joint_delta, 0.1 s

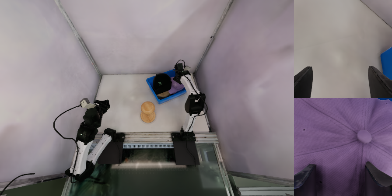R joints 7 111 104 -49 23 40, 483 -297 190, 56 -33 -76, -61 -78 -11, 37. L joints -19 23 55 -47 -30 -43, 182 308 324, 96 18 -22, 28 -77 58, 52. Camera -171 -6 976, 51 1 -86, -1 -100 -2

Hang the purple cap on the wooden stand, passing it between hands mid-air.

R529525577467635502463 L500500500500500500499
